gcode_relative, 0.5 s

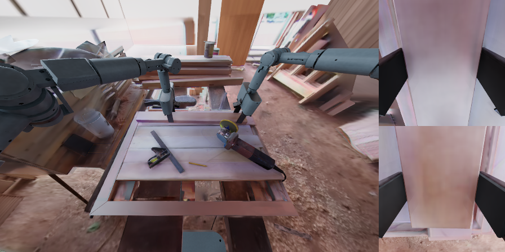R 820 -284 157, 4 0 -100, 100 -4 4, 69. L 837 108 149, 5 0 -100, -100 4 -5, 69. Base. Camera 376 1 602, 64 0 -77, 0 -100 0

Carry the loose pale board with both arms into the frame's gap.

T1 G91 G1 X-3.2 Y-0.6 Z27.2 A0.1 B-0.4 C-0.2 S28.0
T2 G91 G1 X-2.0 Y-0.8 Z27.6 A0.1 B-0.3 C0.0 S28.5
